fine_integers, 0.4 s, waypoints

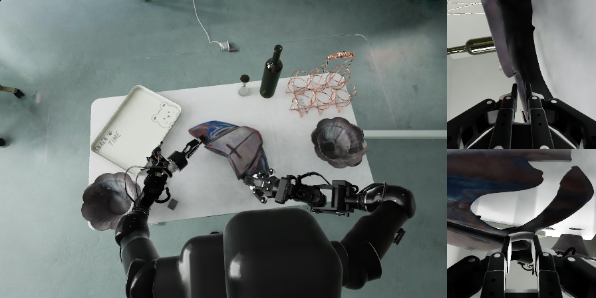R 284 -60 85, 40 77 -49, -91 38 -14, 27. L 477 120 75, 67 -71 -19, -3 23 -97, 14. Camera 74 49 1166, 31 -1 -95, -8 -100 -1
28428,-5981,8534,-12598,17253,5571,2655,47727,12040,7549,-6330,19722,-15447,1440

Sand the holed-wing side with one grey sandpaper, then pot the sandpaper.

28650,-6238,8508,-12216,17265,5157,0,47242,11966,6584,-6293,20084,-15200,0
